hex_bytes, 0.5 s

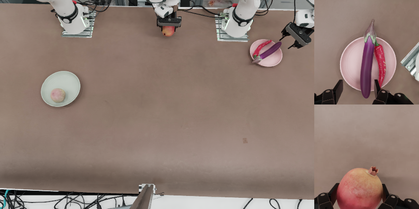R 69 962 814, 1 100 -2, -100 1 5, 78. L 700 865 645, -7 99 9, -63 -11 77, 60. Camera 1034, 0 95 32, 100 0 0

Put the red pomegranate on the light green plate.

7FB80080080080080092580080080080080080051F
